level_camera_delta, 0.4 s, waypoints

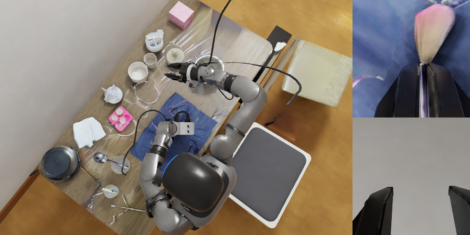R -28 974 431, -86 41 29, -33 -1 -94, 32. L 14 1179 250, 33 93 18, -1 19 -98, 4. Camera 1202, 0 97 25, 100 0 0

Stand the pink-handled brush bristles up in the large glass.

R500500500500500500501 L458438474522464467496
